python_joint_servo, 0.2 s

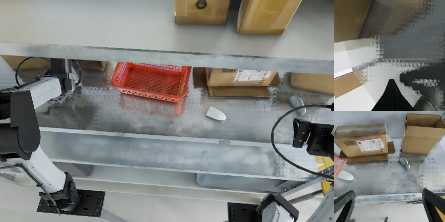R joints -43 40 66 -67 -33 -26, 189 -361 230, 83 -2 -56, -3 -100 1, 98. L joints 9 100 59 -16 -44 39, 371 486 18, 27 75 -61, -17 -59 -79, 0. Camera -93 -14 739, 50 4 -87, 8 -100 0
right.servo_j([-0.743, 0.705, 1.153, -1.177, -0.572, -0.461])
right.gripper.move(0.098)
left.servo_j([0.151, 1.753, 1.026, -0.286, -0.770, 0.689])
left.gripper.move(0.000)

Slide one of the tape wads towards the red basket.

left.servo_j([0.073, 1.647, 0.919, -0.309, -0.759, 0.581])
